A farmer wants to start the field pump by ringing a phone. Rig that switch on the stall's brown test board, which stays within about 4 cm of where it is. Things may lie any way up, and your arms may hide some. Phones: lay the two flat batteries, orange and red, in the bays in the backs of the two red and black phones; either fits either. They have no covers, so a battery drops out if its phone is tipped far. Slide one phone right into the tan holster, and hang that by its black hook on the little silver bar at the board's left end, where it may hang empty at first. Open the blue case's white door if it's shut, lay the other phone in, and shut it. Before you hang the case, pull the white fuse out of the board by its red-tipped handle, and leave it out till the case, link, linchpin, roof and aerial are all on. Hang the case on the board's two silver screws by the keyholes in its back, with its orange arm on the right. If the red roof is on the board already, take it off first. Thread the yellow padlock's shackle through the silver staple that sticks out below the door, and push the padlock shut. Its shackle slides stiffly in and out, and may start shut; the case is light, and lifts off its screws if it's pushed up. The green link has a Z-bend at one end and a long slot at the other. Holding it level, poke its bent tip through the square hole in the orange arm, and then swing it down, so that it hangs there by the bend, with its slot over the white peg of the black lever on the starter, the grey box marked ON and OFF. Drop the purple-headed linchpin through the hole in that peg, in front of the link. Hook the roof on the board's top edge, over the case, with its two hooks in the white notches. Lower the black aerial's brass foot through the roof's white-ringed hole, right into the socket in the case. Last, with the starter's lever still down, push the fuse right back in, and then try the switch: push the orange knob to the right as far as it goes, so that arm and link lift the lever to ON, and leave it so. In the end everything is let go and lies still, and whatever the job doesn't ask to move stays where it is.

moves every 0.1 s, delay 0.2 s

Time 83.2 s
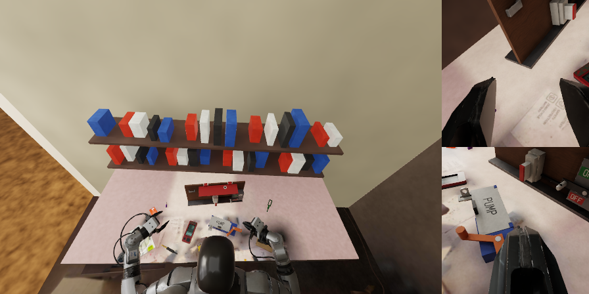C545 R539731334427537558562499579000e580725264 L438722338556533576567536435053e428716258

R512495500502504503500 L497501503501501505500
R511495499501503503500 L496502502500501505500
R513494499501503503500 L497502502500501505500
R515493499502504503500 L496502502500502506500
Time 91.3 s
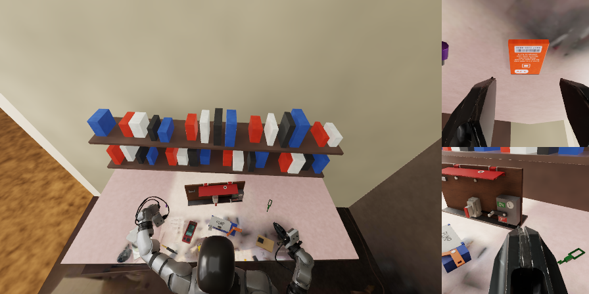C545 R573713328449506586586501551000e576725250 L408751356468587538424501435053e432705297

L498505501501499501500
L498504500
L498504501
L498503502
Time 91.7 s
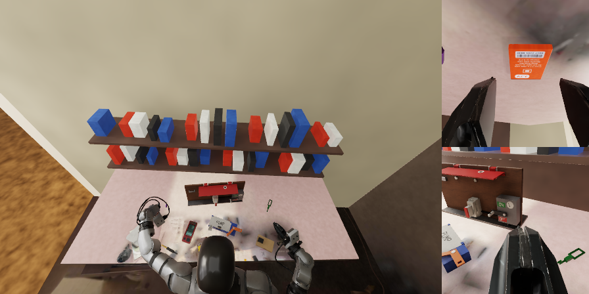C545 R573713328449506586586501551000e576725250 L407753356467587538424500435053e433706298

L498505501
L498505500
L498504501
L498505500
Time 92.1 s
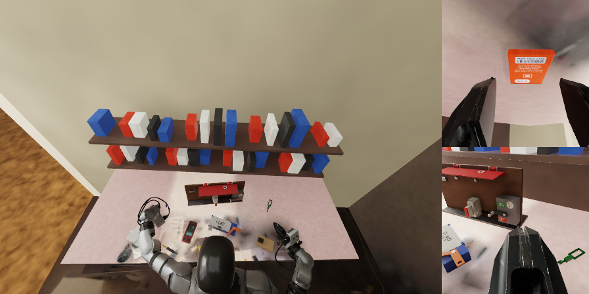C545 R573713328449506586586501551000e576725250 L407755357468586539424501435053e433707298

L498505500
L498505501
L498506500
L498503500
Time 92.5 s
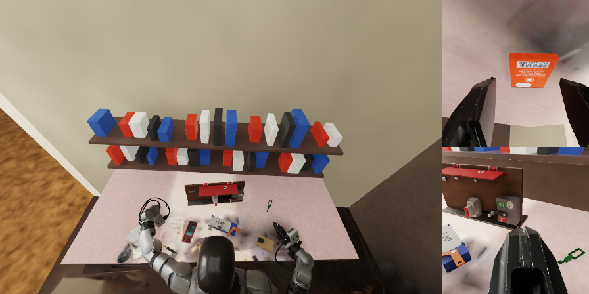C545 R573713328449506586586501551000e576725250 L407756357468586539424501435053e434707298

hold
hold
hold
hold
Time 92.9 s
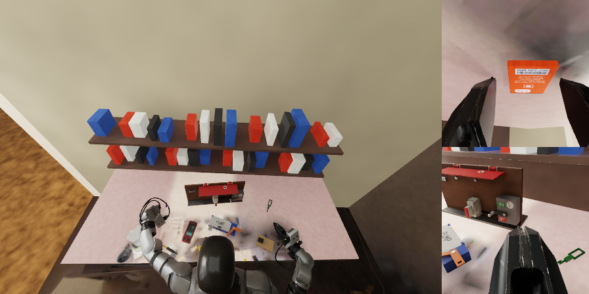C545 R573713328449506586586501551000e576725250 L407758357468586538424501435053e434708299

L499500500500500501468
L500500500500500500468
L500500500500500500482
L500500500499500500490
L500500500499500500490
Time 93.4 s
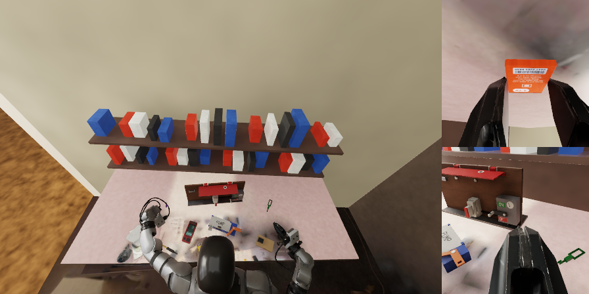C545 R573713328449506586586501551000e576725250 L407757358467586539425501434033e434708299

L500501499499500500490
hold
hold
hold
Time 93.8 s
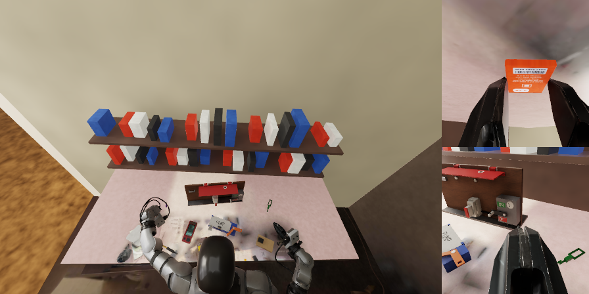C545 R573713328449506586586501551000e576725250 L406757357467586538425500434033e434707299

hold
L502494500
L502488500500501500490
L503483500
L502481500501501499490
L503480501
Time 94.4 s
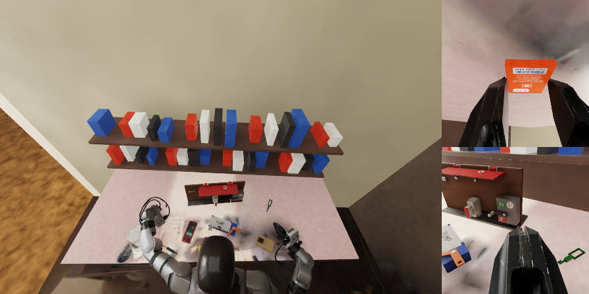C545 R573713328449506586586501551000e576725250 L407755357467587537424499435033e434706299

L502483501
L508489500500504499490
L513494498499507499490
L516496497499509499490
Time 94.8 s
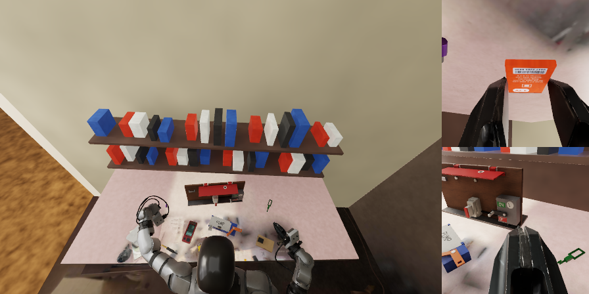C545 R573713328449506586586501551000e576725250 L408750357468587538423500436033e433705298

L517497496500509498490
L514496498501508498490
L514495498501508499490
L515495497500508499490
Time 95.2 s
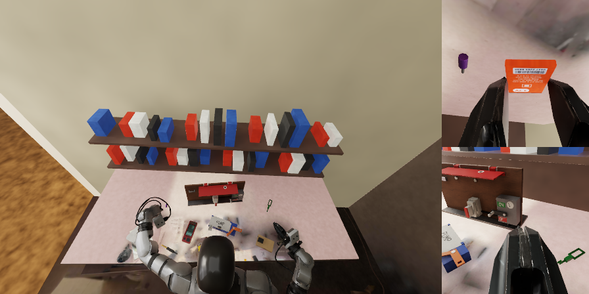C545 R573713328449506586586501551000e576725250 L413750355473588539417499445033e431705295

L516495496500509499490
L517495496500509499490
L514495496500508500490
L515495496501508500490
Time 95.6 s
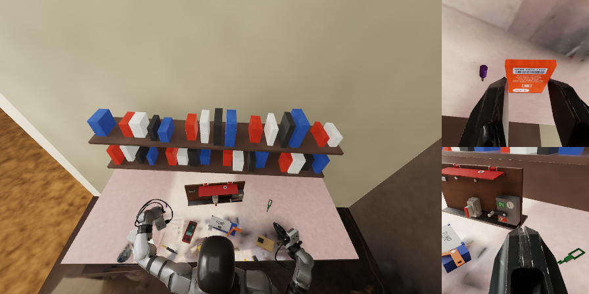C545 R573713328449506586586501551000e576725250 L418749353477588541411498454033e430705292

L515495496501507500490
L516495497501507499490
L516494498501507499490
L515495496501508500490
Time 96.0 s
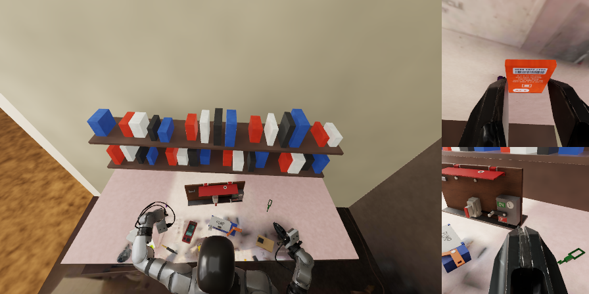C545 R573713328449506586586501551000e576725250 L423749350481589542407497464033e428704290

L511496497501506500490
L511496498501505499490
L513495498501505499490
L514496496501506499490
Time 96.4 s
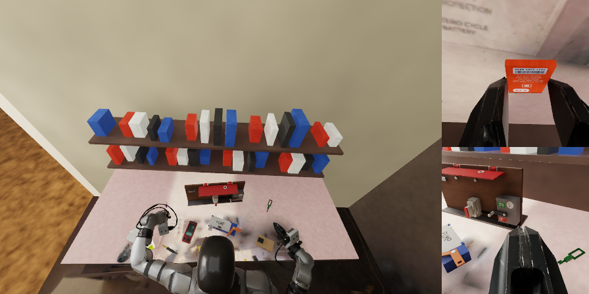C545 R573713328449506586586501551000e576725250 L428749348485589543404496473033e427703287

L515496496501506499490
L515496497501506499490
L516495497501506499490
L510496498501504500490
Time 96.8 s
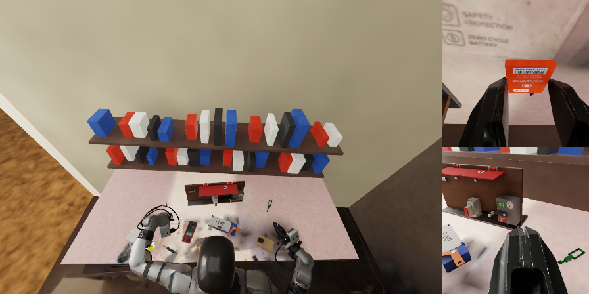C545 R573713328449506586586501551000e576725250 L433749346489590543402497481033e427703286

L510496498501503500490
L511496497501504499490
L514497496501505499490
L514496496501505499490
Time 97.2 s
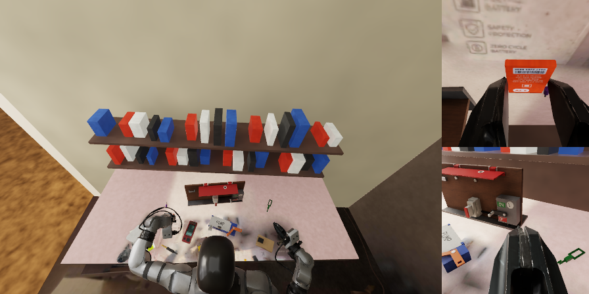C545 R573713328449506586586501551000e576725250 L439749344493590543401497489033e427703285

L515496496502505499490
L514496496501505499490
L514496497501505499490
L514496497501505499490
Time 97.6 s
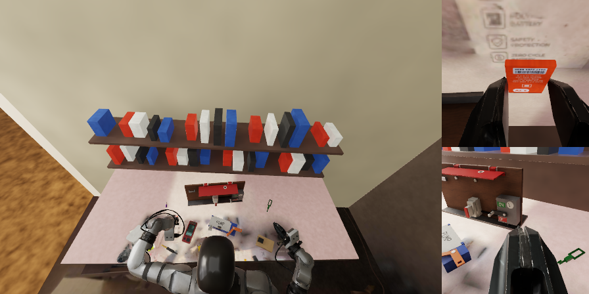C545 R573713328449506586586501551000e576725250 L443749342496590543400497496033e426702285

L515497495502505499490
L515497495502505498490
L515495496502505499490
L515495497502505499490
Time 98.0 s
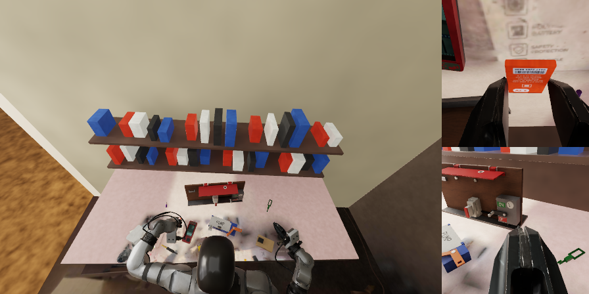C545 R573713328449506586586501551000e576725250 L449749339500590543400498504033e426702284

L515496495501505499490
L515496495501505498490
L511497497501503499490
L510497497502503499490
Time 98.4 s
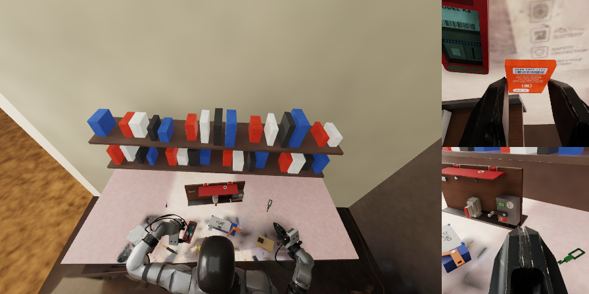C545 R573713328449506586586501551000e576725250 L455748337505590544401499513033e426702283

L511497496502503499490
L513497495502504498490
L512496496502503499490
L510497496501503499490
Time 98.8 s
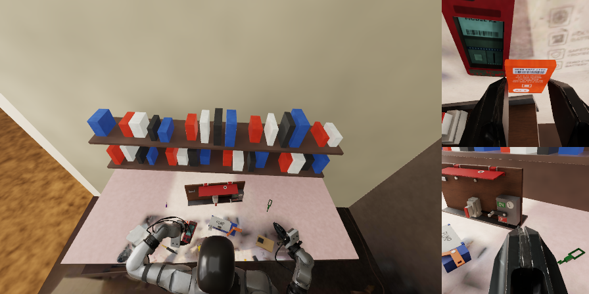C545 R573713328449506586586501551000e576725250 L459748335508589545402500518033e426702283

L509497496501503499490
L509497497501503499490
L509497498
L507498498501501499490
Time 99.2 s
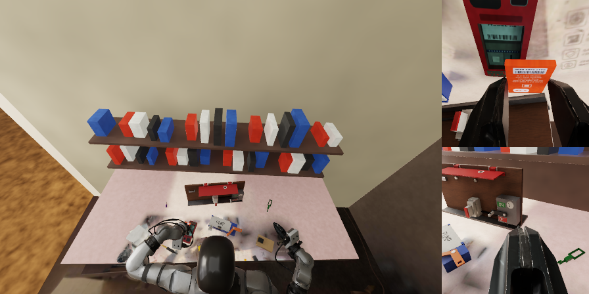C545 R573713328449506586586501551000e576725250 L462747333510589545403499523033e426702283

L507500497500501498490
L505500498500501499490
L503500500
L502502500
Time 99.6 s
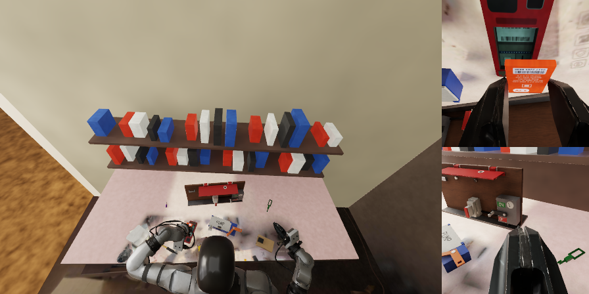C545 R573713328449506586586501551000e576725250 L465747332512588545403500525033e426703283

L502504499500500499490
L501505500
L501505500
L501504501
